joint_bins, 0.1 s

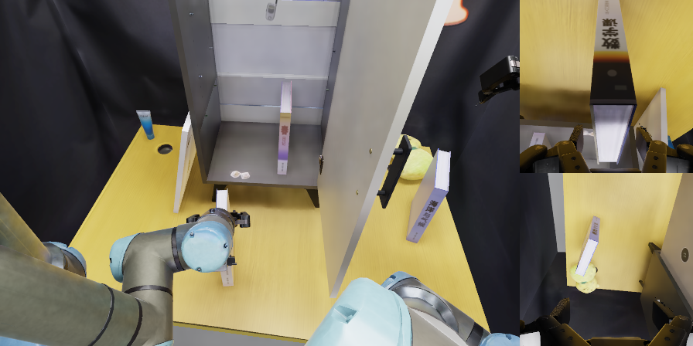R joints 46 -127 110 -96 -71 -40, 377 -417 580, 49 -1 -87, 0 100 -1, 87. L joints 10 -88 149 -158 -45 -81, 375 101 232, 71 5 -70, -8 100 0, 59. Camera -116 -4 908, 69 1 -73, 2 -100 0

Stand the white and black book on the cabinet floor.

128 128 128 128 128 128 255 128 130 128 126 128 128 174
